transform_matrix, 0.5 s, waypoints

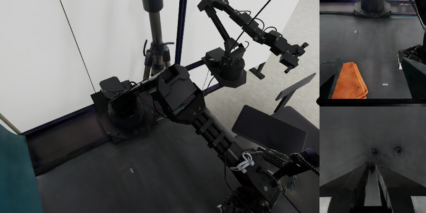R -152 -15 16, 0 -15 -99, 100 0 0, 6. L 0 182 274, 0 -98 -20, -100 0 2, 66. Camera 122 -2 712, -30 -52 -80, -86 50 0
right matrix: 0.003 1.000 -0.001 -0.152 0.989 -0.003 -0.147 -0.015 -0.147 -0.001 -0.989 0.016; gripper: 0.006
left matrix: 0.022 -1.000 -0.002 0.000 -0.200 -0.003 -0.980 0.182 0.980 0.022 -0.200 0.274; gripper: 0.066

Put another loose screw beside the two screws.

right matrix: 0.009 1.000 -0.010 -0.151 0.992 -0.010 -0.126 -0.011 -0.126 -0.009 -0.992 0.025; gripper: 0.000
left matrix: 0.021 -1.000 -0.002 0.000 -0.198 -0.002 -0.980 0.182 0.980 0.021 -0.198 0.275
